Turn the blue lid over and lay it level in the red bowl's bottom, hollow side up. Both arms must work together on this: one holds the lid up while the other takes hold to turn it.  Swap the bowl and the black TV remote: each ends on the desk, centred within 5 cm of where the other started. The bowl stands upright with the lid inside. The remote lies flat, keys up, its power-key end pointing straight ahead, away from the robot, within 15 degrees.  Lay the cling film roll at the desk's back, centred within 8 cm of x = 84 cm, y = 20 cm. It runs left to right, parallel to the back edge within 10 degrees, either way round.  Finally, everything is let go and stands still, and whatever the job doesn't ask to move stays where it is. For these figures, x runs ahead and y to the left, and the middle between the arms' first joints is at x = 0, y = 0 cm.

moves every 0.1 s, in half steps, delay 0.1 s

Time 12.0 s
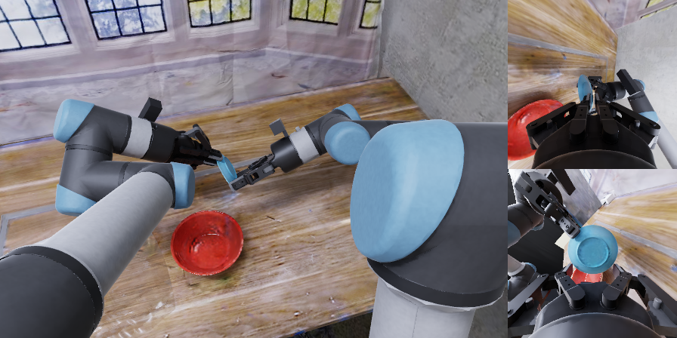C550 R485666374413542475509564576082 L478649379577559523557419517007

hold
hold
hold
hold
R498500499500500500514
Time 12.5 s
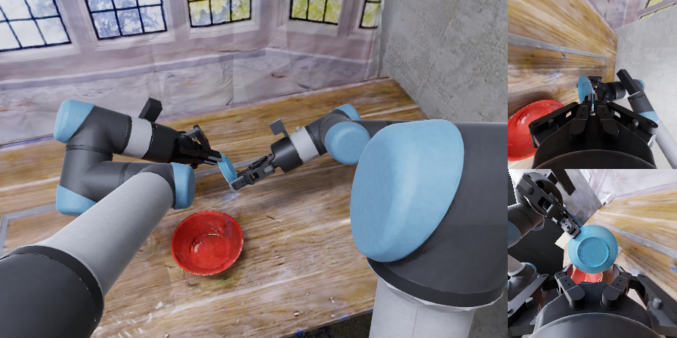C550 R485666374413542475509564576082 L478649379577559523557419517004

hold
hold
hold
hold
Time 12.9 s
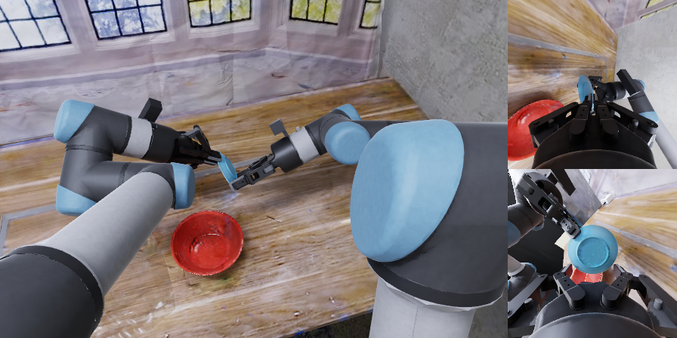C550 R485666374413542475509564576085 L478649379577559522557419517004

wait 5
R509496502
R516492505
R541486509501498496500
R561482512503498492500 L500500497
R595492508513492480500 L501504493499500512496
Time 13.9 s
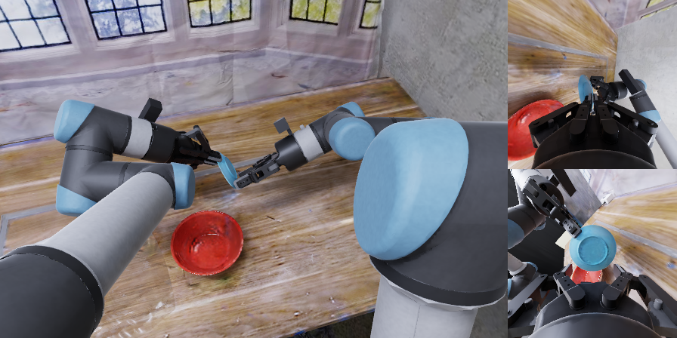C550 R489665375413543474509564576085 L478649379577559522557420517004

R614504503521486470500 L501508486494500521496
R641514501528478458500 L504516475489500540496
R655518499530476452500 L503522467486500550496
R665520499532476449490 L503526460483500561496
